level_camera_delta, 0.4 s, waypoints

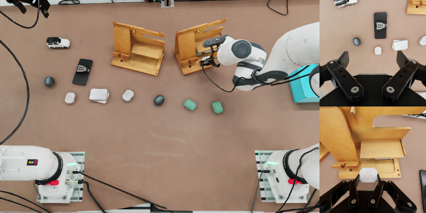R 230 986 579, -16 90 40, 96 4 29, 60. L -487 626 585, -6 100 -4, 97 5 -22, 88. Camera 1045, -3 95 32, 100 3 0

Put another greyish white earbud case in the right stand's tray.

R492512512501497501460
